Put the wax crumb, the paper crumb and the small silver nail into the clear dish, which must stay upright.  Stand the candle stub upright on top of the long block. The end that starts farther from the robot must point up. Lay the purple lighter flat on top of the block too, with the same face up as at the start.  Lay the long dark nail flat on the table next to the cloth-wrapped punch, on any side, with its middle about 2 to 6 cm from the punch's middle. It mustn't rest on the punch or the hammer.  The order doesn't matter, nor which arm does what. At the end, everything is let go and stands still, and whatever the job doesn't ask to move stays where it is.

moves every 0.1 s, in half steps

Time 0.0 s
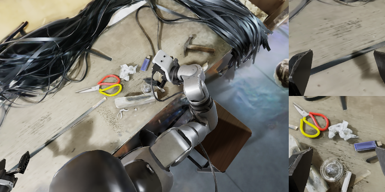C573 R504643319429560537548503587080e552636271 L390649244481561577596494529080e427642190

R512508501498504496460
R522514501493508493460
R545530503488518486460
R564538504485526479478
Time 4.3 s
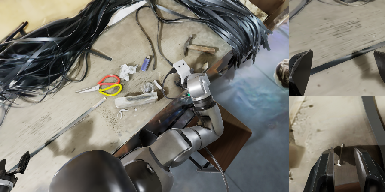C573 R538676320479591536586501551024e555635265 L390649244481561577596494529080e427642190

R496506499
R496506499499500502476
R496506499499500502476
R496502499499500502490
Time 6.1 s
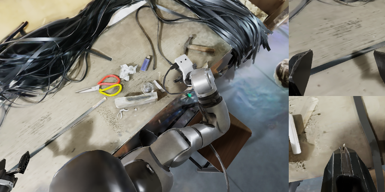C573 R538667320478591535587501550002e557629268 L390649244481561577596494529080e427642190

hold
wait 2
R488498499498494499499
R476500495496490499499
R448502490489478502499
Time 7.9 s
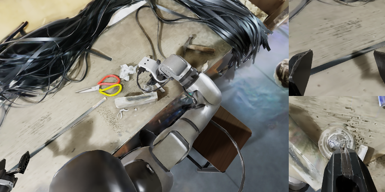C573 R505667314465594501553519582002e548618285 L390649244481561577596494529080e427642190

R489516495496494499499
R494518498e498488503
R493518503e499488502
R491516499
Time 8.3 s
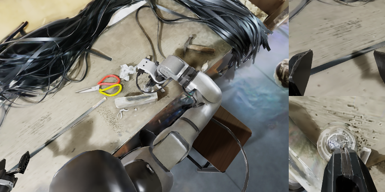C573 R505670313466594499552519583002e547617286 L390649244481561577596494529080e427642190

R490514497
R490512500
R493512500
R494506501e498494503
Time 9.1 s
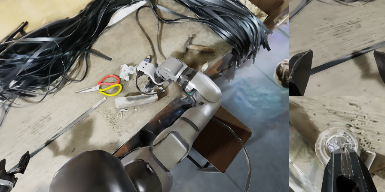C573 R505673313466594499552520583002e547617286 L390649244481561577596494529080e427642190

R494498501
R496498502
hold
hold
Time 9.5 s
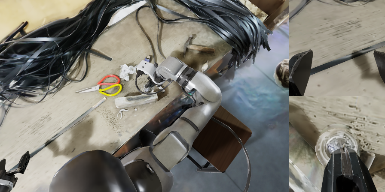C573 R504673313465594499552520583002e547617286 L390649244481561577596494529080e427642190

hold
R498500499499498502514
R498500499499498502513
R502500501500500500509
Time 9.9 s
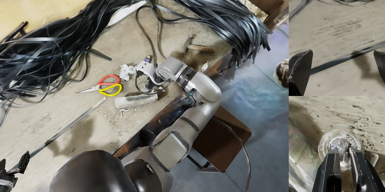C573 R504673313464593497551522583013e547617286 L390649244481561577596494529080e427642190

hold
hold
hold
R500482503
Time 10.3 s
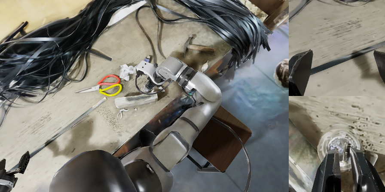C573 R504673313465594498551521583014e547616286 L390649244481561577596494529080e427642190

R499466502
R493444485503496502500
R483432465505492506500
R471444444513486509500
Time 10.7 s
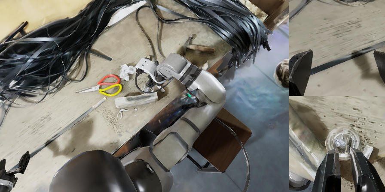C573 R504664311465594501550518585014e549612285 L390649244481561577596494529080e427642190

R460460429517482515500e531476468
R459472431518480516500e531482468
R450476432520480520500
R444482430522480524500
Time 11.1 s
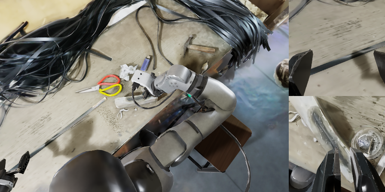C573 R498660299458590508540511591014e554611280 L390649244481561577596494529080e427642190

R454492424522482518500
R460502429521488515500
R464512430518494513500
R478514449509498509500e508498489
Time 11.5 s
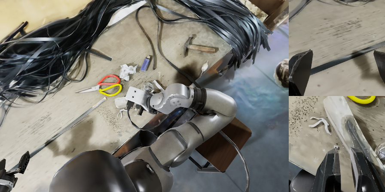C573 R491660289450585517533500594014e556616276 L390649244481561577596494529080e427642190

R489526467501514506500e504494495
R495536486499530504500
R495540494499540504500
R500542493496538502500
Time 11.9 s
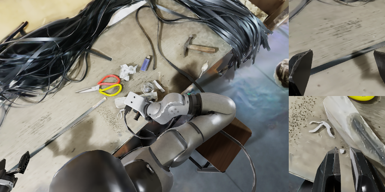C573 R490665288451582528548499588014e556618276 L390649244481561577596494529080e427642190

R505536489493530500500
R507532490494524498500
R505526494496520499500
R503526492496520499500
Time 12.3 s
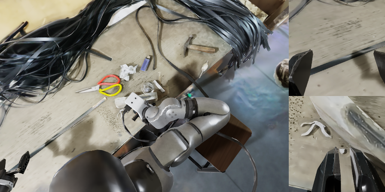C573 R490669288455583534561500579014e555624275 L390649244481561577596494529080e427642190

R503524492496518499500e495524494
R501518491496514499500e495514496
R504518491496512499500
R503518490497512500500
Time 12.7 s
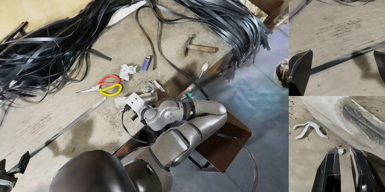C573 R490672289459583538568500573014e554627274 L390649244481561577596494529080e427642190

R500514490497508500500
R501510488
R501506488
R499504487
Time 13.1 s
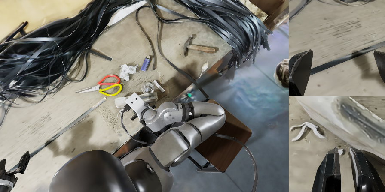C573 R490673289460583540570499571014e554629273 L390649244481561577596494529080e427642190

R499504487
R499506487
R501504488
R499502492
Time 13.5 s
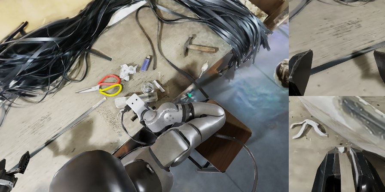C573 R491673288460583539570500571014e554629273 L390649244481561577596494529080e427642190

R499500494
hold
hold
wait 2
R499502502500500500506
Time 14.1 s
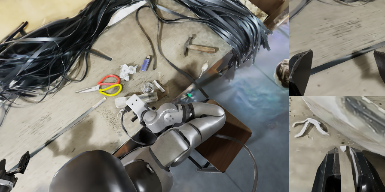C573 R490673287460583538570501571015e554630273 L390649244481561577596494529080e427642190

R500506503500500500506
R500512503
R500516503
R502518501
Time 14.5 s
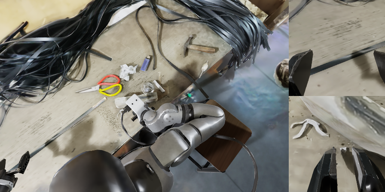C573 R490675288459583539570501571019e554630272 L390649244481561577596494529080e427642190

R503518500
R503514500
R501510498
R501508498
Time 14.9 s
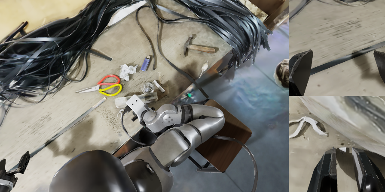C573 R490677288459583539570501571019e554631272 L390649244481561577596494529080e427642190

R501506498
R503504500498500499481
R501504498498500499481
R502504497498500499493
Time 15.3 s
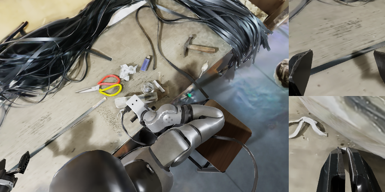C573 R490677288459583539570501571008e554631272 L390649244481561577596494529080e427642190

R501502498498500499493
R502502497498500499493
R502490497498496499493
R501476498500492497493
R499460494500478500493
R495448494500468503493
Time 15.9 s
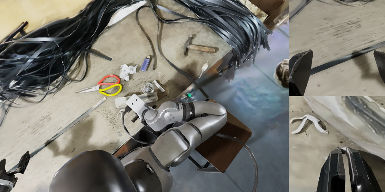C573 R491673287458584535564500577008e555626274 L390649244481561577596494529080e427642190

R494446491500460503493
R491446491500456503493
R491448491499454504493
R489448495500454503493
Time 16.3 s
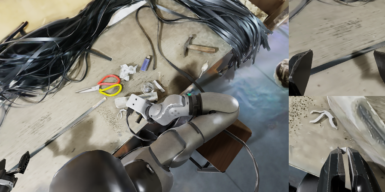C573 R492666285452585521541501591008e557613276 L390649244481561577596494529080e427642190

R488454499504464505493
R490462503505474504493
R495478506503488502493e502486497
R496488509503494502493
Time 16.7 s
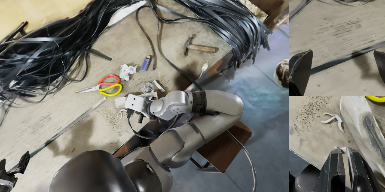C573 R491661283449585513527502596007e557609275 L390649244481561577596494529080e427642190

R496494509
R493492513504502505493
R495494511
R496494509
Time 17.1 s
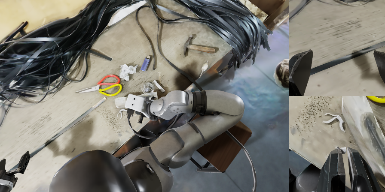C573 R491661283447584512526502596007e557609275 L390649244481561577596494529080e427642190

R497496508
R498496506
R499498504
hold
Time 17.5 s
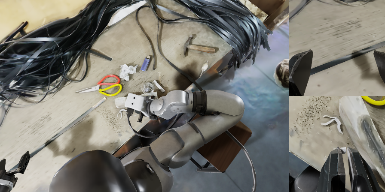C573 R491660284447584514527501596007e557609275 L390649244481561577596494529080e427642190

hold
hold
R504500508498494499494
R507500517497490500494
R519500538494478498494
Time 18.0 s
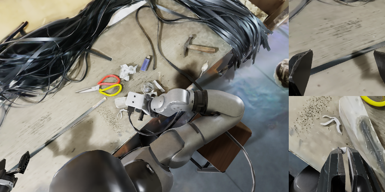C573 R491660286446583509522504597007e557609275 L390649244481561577596494529080e427642190

R528500557491470499494
R536500573492462497494
R538500577492460497494
R538504577491456499494
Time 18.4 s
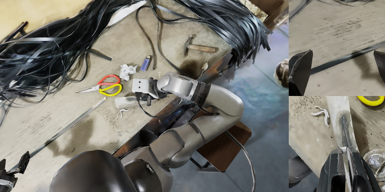C573 R496660297445583491500511599007e556609276 L390649244481561577596494529080e427642190

R538506574491456499494
R538514567490460497494
R540522554488466496494
R538528530487480493494
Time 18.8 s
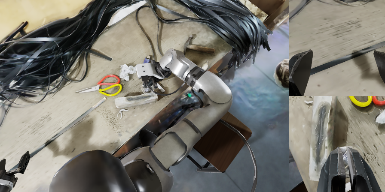C573 R500661309447581475477515596007e551610283 L390649244481561577596494529080e427642190

R532538513491488491494
R519534508497492493494
R509528511500494497494
R506514509
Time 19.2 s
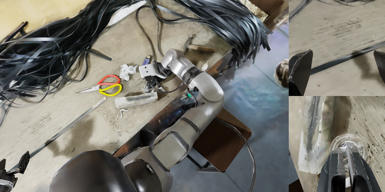C573 R503668310451582469473520594007e548616285 L390649244481561577596494529080e427642190

R503510507
R498508506
R495510506
R497508508
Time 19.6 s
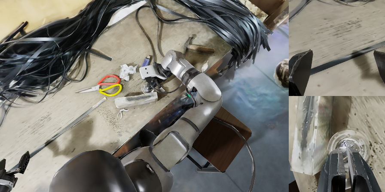C573 R504671309452582468473521594007e548618285 L390649244481561577596494529080e427642190

R497508508
R495506506
R495504506
R495500506e496490505
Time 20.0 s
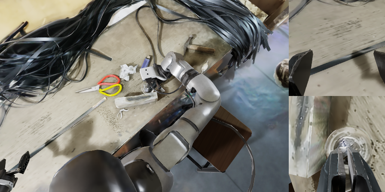C573 R504673310453582468473520594007e547619285 L390649244481561577596494529080e427642190

R495496506e496488505
R496492505
R495490506
R494488508
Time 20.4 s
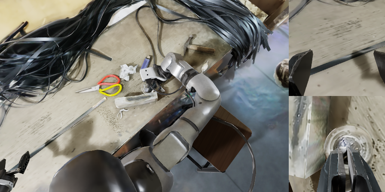C573 R504674310453583469472520594007e547619285 L390649244481561577596494529080e427642190

R494488508
R496492505
R498496503
R499496502
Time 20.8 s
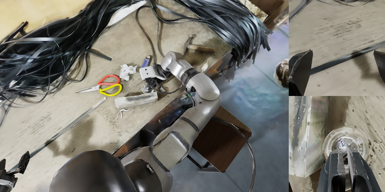C573 R504673310452582469472519594007e547618286 L390649244481561577596494529080e427642190

hold
hold
hold
hold
R500500500500500500514
